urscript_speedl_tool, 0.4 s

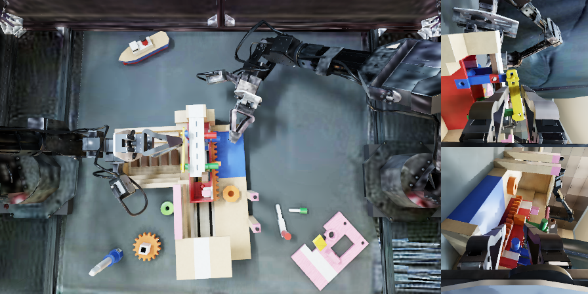R 34 615 105, -39 24 -89, 1 -97 -26, 26. L -88 538 75, 100 -1 0, -1 -100 -7, 15. Camera 699, 0 99 12, 100 0 0

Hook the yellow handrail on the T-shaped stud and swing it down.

speedl(in_tool([0.000, 0.000, 0.000, 0.00, 0.00, 0.00]), a=5) # right
rq_move(144) # right
speedl(in_tool([0.001, -0.001, 0.002, 0.01, 0.06, 0.03]), a=5) # left
rq_move(255) # left
